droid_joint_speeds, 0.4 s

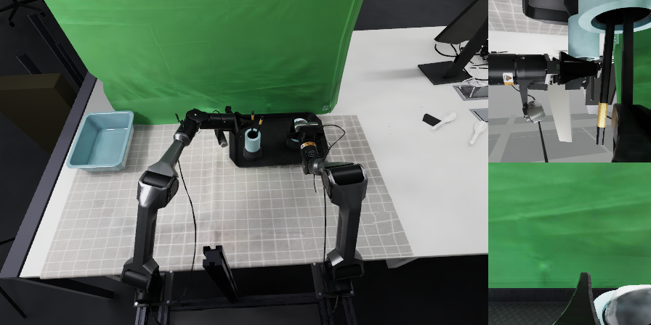R joints 5 120 -61 5 -55 0, 556 -259 162, 100 3 -1, 3 -100 -2, 61. L joints -20 135 -127 -68 56 -98, 514 -52 211, 25 -89 -37, 96 27 1, 6. Camera -146 -21 950, 55 0 -84, -4 -100 -2

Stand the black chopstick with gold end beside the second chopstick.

[0.00, 0.00, 0.01, 0.00, 0.00, 0.00, 0.38, 0.00, 0.00, 0.00, 0.01, 0.00, -0.01, 1.00]
